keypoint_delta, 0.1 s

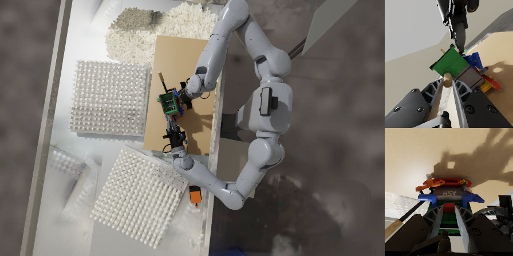R -73 950 212, -47 87 -13, 27 1 -96, 22. L -126 970 109, -29 0 96, 68 71 20, 17. Camera 1167, 0 100 7, 100 0 0

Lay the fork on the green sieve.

R495500498506500480494500521 L500500500488487497511511504
